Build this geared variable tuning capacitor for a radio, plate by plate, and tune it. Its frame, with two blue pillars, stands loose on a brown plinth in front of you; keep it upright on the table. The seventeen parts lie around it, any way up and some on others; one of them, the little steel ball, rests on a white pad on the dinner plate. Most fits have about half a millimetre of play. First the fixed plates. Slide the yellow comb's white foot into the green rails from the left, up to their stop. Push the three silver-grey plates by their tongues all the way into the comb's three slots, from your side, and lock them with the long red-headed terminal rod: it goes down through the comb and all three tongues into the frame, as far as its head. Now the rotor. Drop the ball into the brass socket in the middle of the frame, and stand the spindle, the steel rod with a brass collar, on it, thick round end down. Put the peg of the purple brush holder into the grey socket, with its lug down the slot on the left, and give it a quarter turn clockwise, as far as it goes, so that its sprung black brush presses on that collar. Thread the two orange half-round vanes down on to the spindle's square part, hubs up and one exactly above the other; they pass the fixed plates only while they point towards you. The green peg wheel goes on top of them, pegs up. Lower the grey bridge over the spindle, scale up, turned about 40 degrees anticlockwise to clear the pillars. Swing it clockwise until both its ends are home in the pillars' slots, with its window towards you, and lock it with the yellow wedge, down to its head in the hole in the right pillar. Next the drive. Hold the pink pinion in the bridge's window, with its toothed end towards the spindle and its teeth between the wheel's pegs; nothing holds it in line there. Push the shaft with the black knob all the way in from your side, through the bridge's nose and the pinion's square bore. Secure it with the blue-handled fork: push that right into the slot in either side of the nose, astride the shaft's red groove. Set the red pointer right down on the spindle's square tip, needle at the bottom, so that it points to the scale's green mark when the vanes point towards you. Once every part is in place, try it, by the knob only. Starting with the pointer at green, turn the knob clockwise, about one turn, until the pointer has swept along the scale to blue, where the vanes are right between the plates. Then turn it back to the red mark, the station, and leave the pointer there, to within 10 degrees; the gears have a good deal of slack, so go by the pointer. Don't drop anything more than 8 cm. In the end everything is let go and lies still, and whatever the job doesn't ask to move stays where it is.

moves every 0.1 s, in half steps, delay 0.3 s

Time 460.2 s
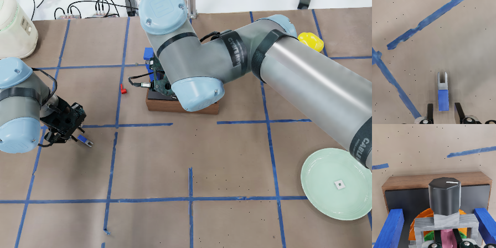C565 R488653357501596527400498509017 L406692332507600496446500416029

L500508500
L502508498
L502508498
L502510498
L500510498
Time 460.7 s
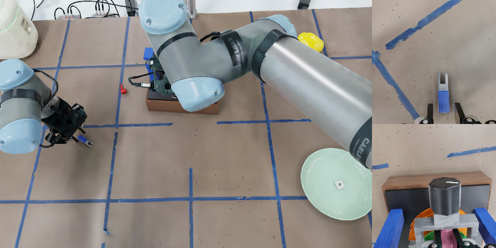C565 R488653357501596527400498509017 L406694332507600496446500416029

L500510498
L500508498
L500506500
L500504500
hold
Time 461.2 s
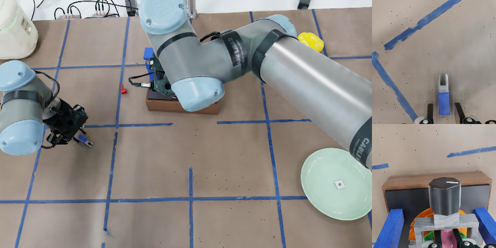C565 R488653357501596527400498509017 L407695332507600496446500416029

hold
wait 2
L500500500500500500474
L500500500500500500474
L500500500500500500474
hold
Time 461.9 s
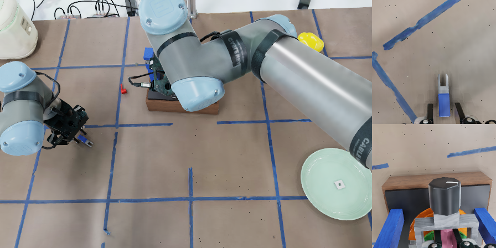C565 R488653357501596527400498509017 L407696332507600496446500416029

L500500500500500500484
L500500500500500500489
L500500500500500500489
L500500500500500500489
hold
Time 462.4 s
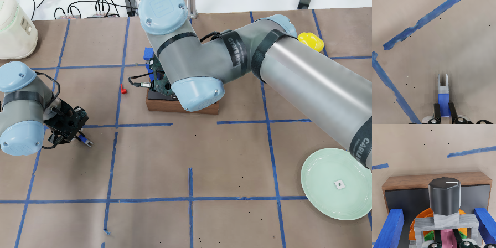C565 R488653357501596527400498509017 L407696332507600496446500416013

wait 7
L500488500
L500478500
L508450502502500498490
L514422506506500498490
L546404517518498492490
L577394524530496487490
L609390534542492483490
L631392537550492479490
L645392541555490475490
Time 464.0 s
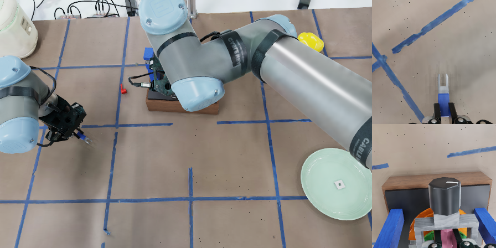C565 R488653357501596527400498509017 L409688333508600498446503416013

L615416532544494481490
L619416532546494479490
L621418531546494479490
L629414535552492477490
L613426532550492477490
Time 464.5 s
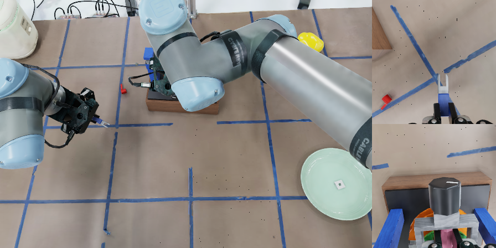C565 R488653357501596527400498509017 L427673338518596522451528417013

L595440526546494479490
L574454520542494481490
L552468513534496485490
L546478511536494483490
L542482511538494481490
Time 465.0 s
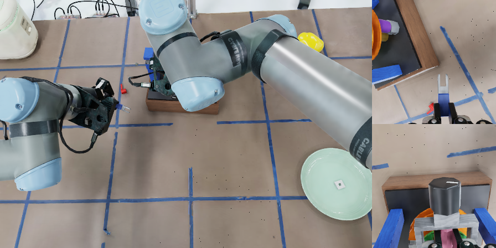C565 R488653357501596527400498509017 L444662343526585546459553426013

L536486509536494483490
L538486511538494483490
L540486511542494481490
L536488509538496483490
L538486509540494481490
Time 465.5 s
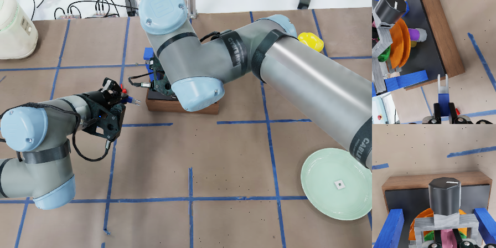C565 R488653357501596527400498509017 L451659345532572562466569436013

L540486509542494481490
L536486507538494483490
L536486507538494483490
L534488507536494483490
L532488507536494483490
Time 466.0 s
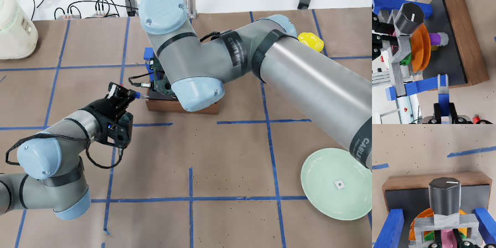C565 R488653357501596527400498509017 L456657347535555576475584451013

L526490505528496487490
L524490507528496487490
L524490507526496489490
L524490507526496489490
L522490508526496489490
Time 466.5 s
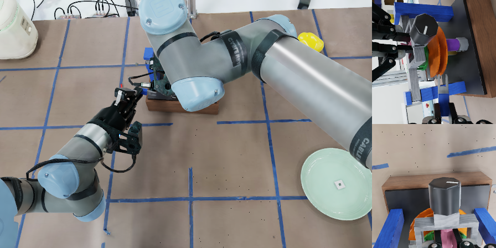C565 R488653357501596527400498509017 L461655348537537585484593467013

L520490506524498489490
L518492506522498490490
L518492506520498492490
L516494504518498492490
L514494504516498494490
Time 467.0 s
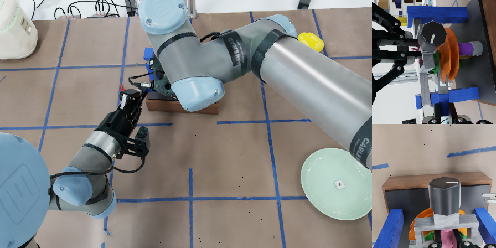C565 R488653357501596527400498509017 L465654349537523590490597479013

L514494504514498494490
L512494504512498494490
L510494504512498494490
L510494504512498494490
L508496504510498496490
